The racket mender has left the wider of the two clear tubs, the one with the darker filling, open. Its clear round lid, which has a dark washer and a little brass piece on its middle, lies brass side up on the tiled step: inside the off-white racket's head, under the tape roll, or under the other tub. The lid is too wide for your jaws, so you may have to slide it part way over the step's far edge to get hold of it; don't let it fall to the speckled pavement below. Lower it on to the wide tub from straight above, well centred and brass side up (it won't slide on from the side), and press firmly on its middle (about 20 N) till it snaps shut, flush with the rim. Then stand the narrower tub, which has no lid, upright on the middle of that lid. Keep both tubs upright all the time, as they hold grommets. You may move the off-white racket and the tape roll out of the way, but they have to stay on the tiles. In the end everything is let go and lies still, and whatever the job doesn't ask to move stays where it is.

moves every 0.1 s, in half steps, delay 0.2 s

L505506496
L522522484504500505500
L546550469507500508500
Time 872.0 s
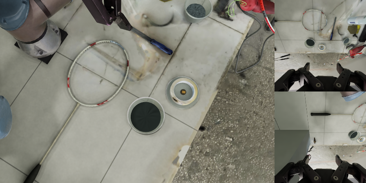C577 R437595190541589478550498586088 L504594304541588479551497586088

L576586452514500514500
L605626438516500522500
L629668433520500527500
L645710436521498531500
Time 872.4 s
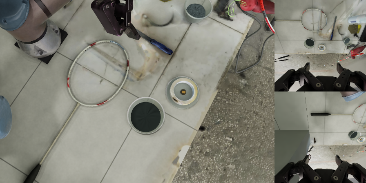C577 R437595190541589478550498586088 L510601299538591482551496586088

L616674455516498526500
L617702465516498528500
L614728481515498531500
L589686488513498525500
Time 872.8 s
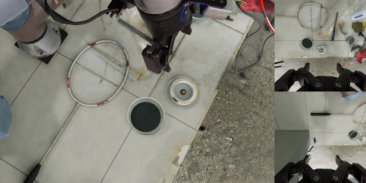C577 R437595190541589478550498586088 L524620293528595489551495586088

L589714501512498528500
L581730512510498528500
L574748525511498530500
L555698523509498525500
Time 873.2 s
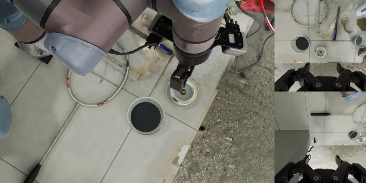C577 R437595190541589478550498586088 L538648291515599496551496586088

L543688527506498523500
L531662527505498520500
L521630524503498516500
L515592518501498510500
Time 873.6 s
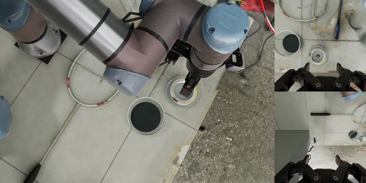C577 R437595190541589478550498586088 L544671293506600499550498586088

L508556512500500506500
L505530507
L503514503
L501506502
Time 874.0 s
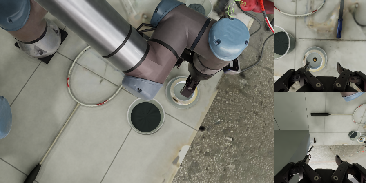C577 R437595190541589478550498586088 L546683296501600500550500587088

hold
hold
hold
hold
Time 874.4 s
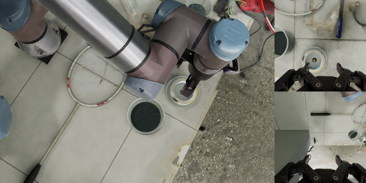C577 R437595190541589478550498586088 L546685296500600500550500587088

L502512499502500499460
L502524499502500499460
L503534501502500499460
L503540501
L502542499500500500461
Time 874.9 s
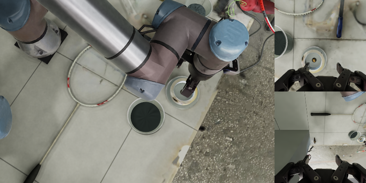C577 R437595190541589478550498586088 L546686296500600500550500587080

L502540499500500500478
L502532499500500500487
L500526500500500500487
L501522502
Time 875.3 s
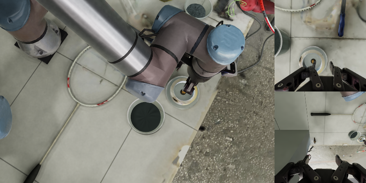C577 R437595190541589478550498586088 L547691296500600500550500587036

L499518503
L498514501
L498510501500500500466
L498506501500500500466
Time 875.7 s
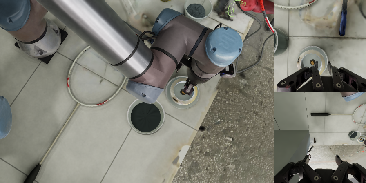C577 R437595190541589478550498586088 L547693296500600500550500587034

L498504501500500500466
hold
L500500500500500500480
L500500500500500500486
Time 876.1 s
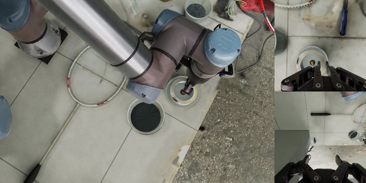C577 R437595190541589478550498586088 L547694296500600500550500587014

L500488500501500502486
L500476500501500502487
L500464500
L502454499
L502448499
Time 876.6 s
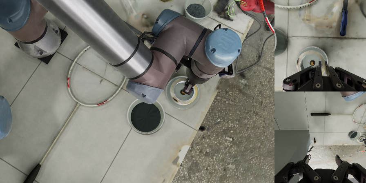C577 R437595190541589478550498586088 L546694296500600500550500587013

L502458499
L502470499
L502480499
L502488499
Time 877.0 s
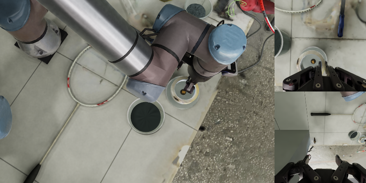C577 R437595190541589478550498586088 L546689296499600500550500587013

L502490499
L502492499
L502494499
L502496499
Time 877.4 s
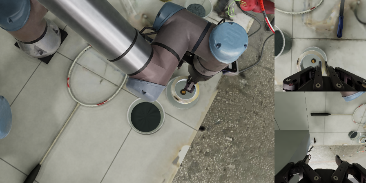C577 R437595190541589478550498586088 L546688297499600500550500587013

hold
hold
hold
hold
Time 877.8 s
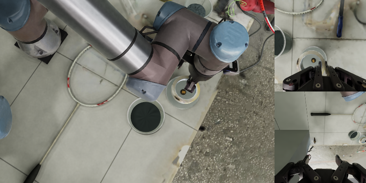C577 R437595190541589478550498586088 L547687296500600500550500587013

L523504534
L572508615
L611514701
L598516684
L588516685
L556512629
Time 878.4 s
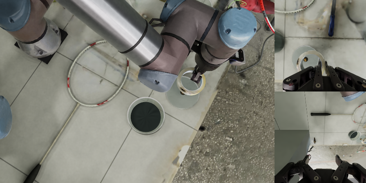C577 R437595190541589478550498586088 L556687311500600500550500587013

L534510584
L518508547
L509506525
L503504509
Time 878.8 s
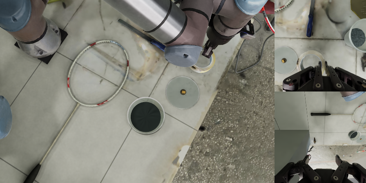C577 R437595190541589478550498586088 L562688325500600500550500587013

hold
L498500494
L497500491
L497500491
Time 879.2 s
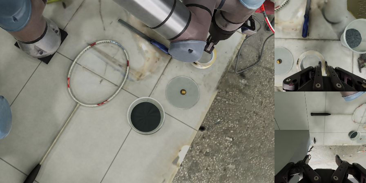C577 R437595190541589478550498586088 L563689328500600500550500587013

L497500491
L496500495
hold
hold
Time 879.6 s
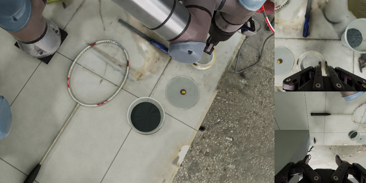C577 R437595190541589478550498586088 L563689327499600500550500587013

L503496501
L503496501
hold
hold
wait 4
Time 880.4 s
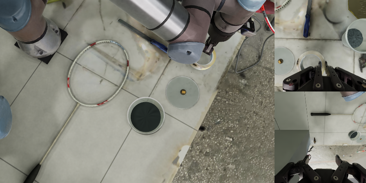C577 R437595190541589478550498586088 L563689327500600500550500587013

hold
L498514501
L498526501
L498536501
L498538501
L498534501
L497528499
L497522499
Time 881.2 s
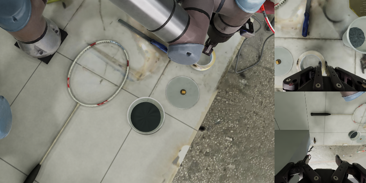C577 R437595190541589478550498586088 L563692327500600500550500587013

L497518499
L497514499
L497512499500500500523
L498508501500500500523
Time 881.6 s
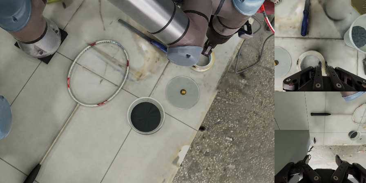C577 R437595190541589478550498586088 L563694327500600500550500587013

L498508501500500500523
L498506501500500500523
L497494499500500500515
L497480499
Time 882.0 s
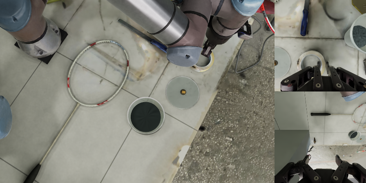C577 R437595190541589478550498586088 L563695327500600500550500587036

L497468499
L497456499
L502450499
L502448499
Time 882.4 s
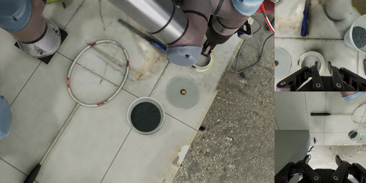C577 R437595190541589478550498586088 L563693327500600500550500587036

L502450499
L502462499
L502474499
L502484499
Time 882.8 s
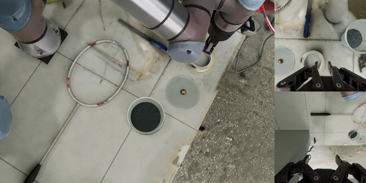C577 R437595190541589478550498586088 L563687327500600500550500587036

L502490499
L502494499
L499496498
hold
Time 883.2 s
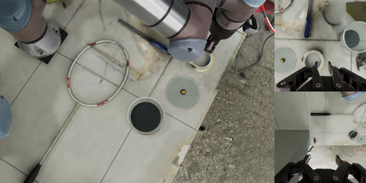C577 R437595190541589478550498586088 L563685327500600500550500587036

hold
hold
hold
hold
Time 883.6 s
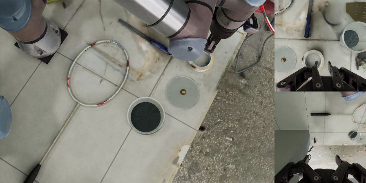C577 R437595190541589478550498586088 L563685327500600500550500587036

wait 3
L491504475
L465510413
L428518337
L388524277
L402520310
L388522313
L401516350
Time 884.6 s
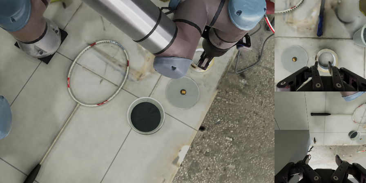C577 R437595190541589478550498586088 L556687310500600500550500587036

L427512394
L451506432
L475502464
L488500483
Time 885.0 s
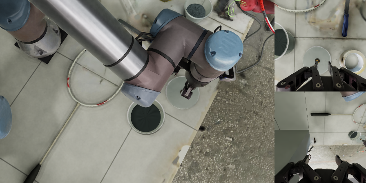C577 R437595190541589478550498586088 L544690291500600500550500587036

L495498493
L499498496
hold
hold
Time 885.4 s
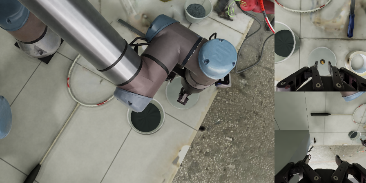C577 R437595190541589478550498586088 L541690288500600500550500587036

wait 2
L501512502
L501524502
L501536502
L499536503
L499532503
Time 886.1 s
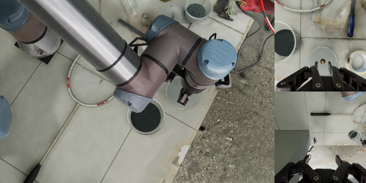C577 R437595190541589478550498586088 L542690288500600500550500587036

L499526503
L499522503
L499518503
L499514503
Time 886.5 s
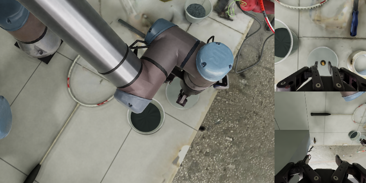C577 R437595190541589478550498586088 L542694288500600500550500587036

L499512503
L499510503500500500464
L499508503500500500464
L499506503500500500464
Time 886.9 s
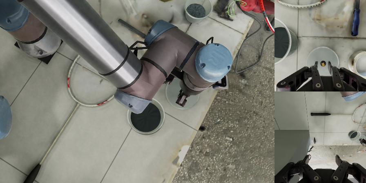C577 R437595190541589478550498586088 L542695288500600500550500587036

L499504503
L499504503501500502478
L499504503501500502481
L499504503501500502481
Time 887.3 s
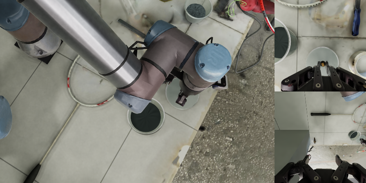C577 R437595190541589478550498586088 L542695288501600500550500587020

L499504503501500502481
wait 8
L499490503
L499478503
L499466503
L500456500
L504448499
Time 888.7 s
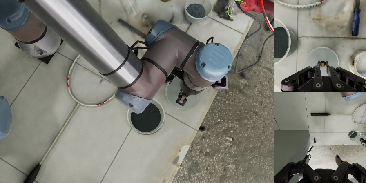C577 R437595190541589478550498586088 L541695288499600500550500587020

L502446499
L502454499
L502454499
L502454499
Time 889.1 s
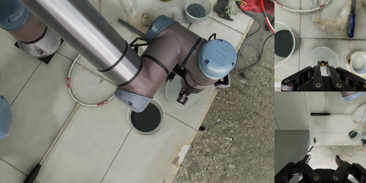C577 R437595190541589478550498586088 L541690288499600500550500587020

L502450499
L502448499
L502446499
L502446499
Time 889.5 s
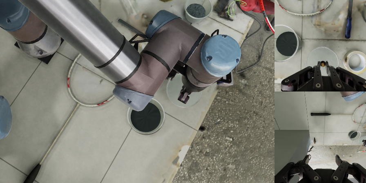C577 R437595190541589478550498586088 L541685288499600500550500587020

L502454499
L502466499
L502476499
L502486499
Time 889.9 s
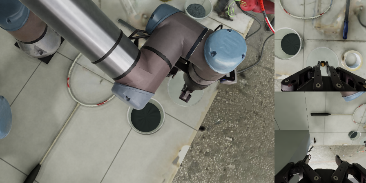C577 R437595190541589478550498586088 L541680288499600500550500587020

L502490499
L502492499
L502494499
L502494499
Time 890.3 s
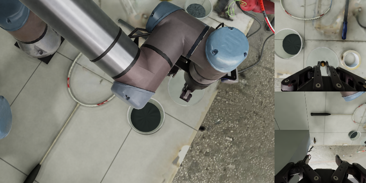C577 R437595190541589478550498586088 L541678288499600500550500587020

L502496499
hold
hold
hold
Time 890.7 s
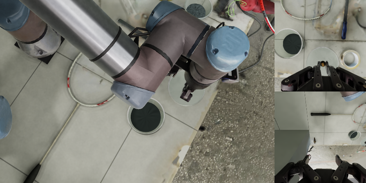C577 R437595190541589478550498586088 L541677288500600500550500587020

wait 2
L481498483
L433492443
L370484395
L313480364
L288480360
L329486394
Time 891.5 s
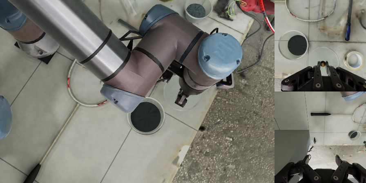C577 R437595190541589478550498586088 L535676282500600500550500587020

L361492424
L412496455
L446498474
L470500487
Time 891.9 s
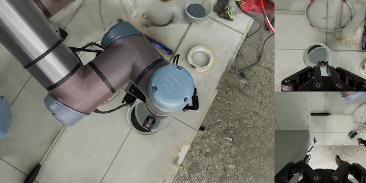C577 R437595190541589478550498586088 L514674268500600500550500587020

L485500493
L492500496
L496500499
L500500500
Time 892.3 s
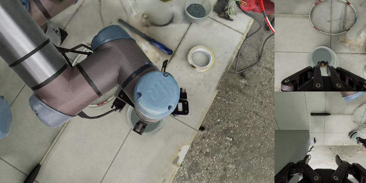C577 R437595190541589478550498586088 L508674266500600500550500587020

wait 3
L503512501
L503524503
L503534503
L501540504
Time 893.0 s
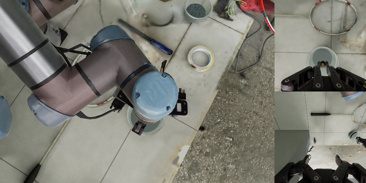C577 R437595190541589478550498586088 L508674266500600499550500587020

L501532504
L501526502
L501522502
L501518502
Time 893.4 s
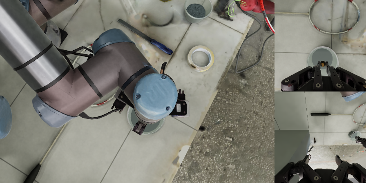C577 R437595190541589478550498586088 L509678266500600500550500587020

L498516501
L498516501
L498514501
L499514503
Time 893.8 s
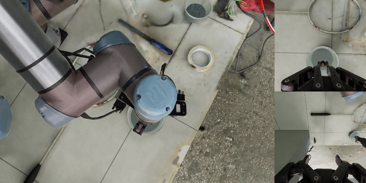C577 R437595190541589478550498586088 L509680266500600499550501587020

L499510503
L498506501502500499517
L498504501502500499517
L498502501502500499517
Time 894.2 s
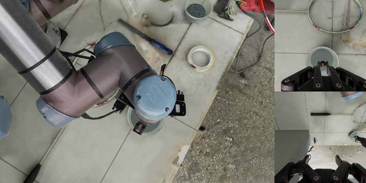C577 R437595190541589478550498586088 L509681266500600500550500587020

L498502501500500500517
L500490500500500500511
L500476500
L500464500
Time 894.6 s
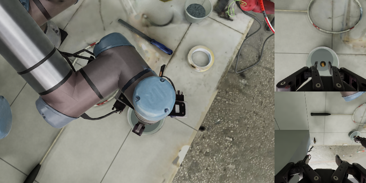C577 R437595190541589478550498586088 L509681266500600500550500587036

L502454499
L502450499
L502460499
L501470497
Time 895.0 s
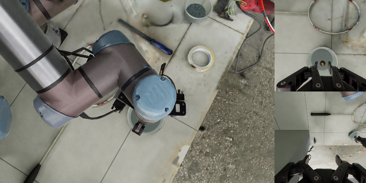C577 R437595190541589478550498586088 L508678266500600500550500587036

L501480497
L501488497
L502492499
L502494499
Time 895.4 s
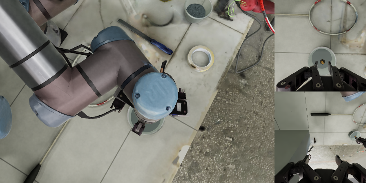C577 R437595190541589478550498586088 L508675266500600500550500587036

L502494499
L502496499
hold
hold
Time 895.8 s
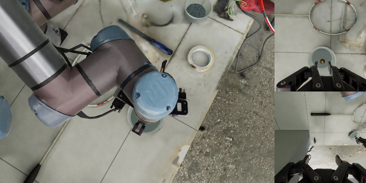C577 R437595190541589478550498586088 L509674266500600500550500587036

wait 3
L514502514
L553506554502500495500
L607508617507500489500
L659512694513500483500
L637510674512500485500
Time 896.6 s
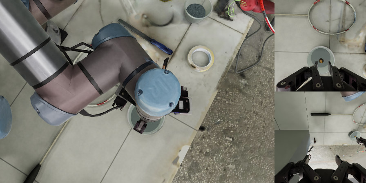C577 R437595190541589478550498586088 L511674268501600500550500587036

L656512734517500483500
L612510681513500489500
L623510741519500489500
L590508689514500493500
